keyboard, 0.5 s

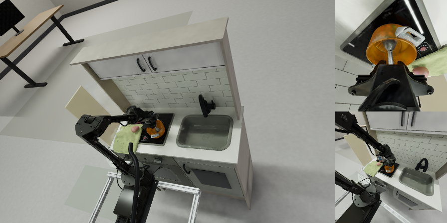R -363 697 607, -27 85 45, -84 2 -55, 24. Camera 754, -28 70 66, 93 37 0

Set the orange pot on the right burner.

> s1
